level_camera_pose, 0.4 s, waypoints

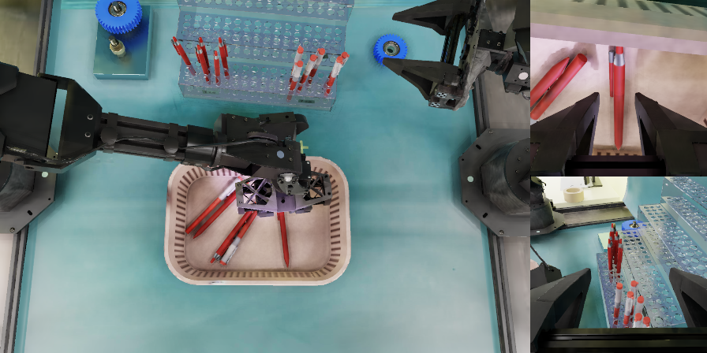R 190 525 305, -95 13 27, 27 0 96, 63. L 44 759 107, 2 99 -16, 99 0 10, 26. Camera 793, 2 98 21, 100 -2 0
R547631326405513527527500596063 L511690277502599484599500510026

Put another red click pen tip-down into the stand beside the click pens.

R547631326405513527527500596064 L511696276501598483599501510026
